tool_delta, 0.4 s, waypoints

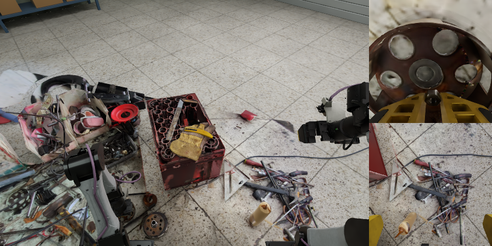R 433 518 406, 0 88 48, 100 0 0, 94. L -304 983 314, 1 100 -2, 97 0 22, 13. Camera 1007, -1 74 67, 100 2 0

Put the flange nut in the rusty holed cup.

R500500500500500500501 L500499497501500500487
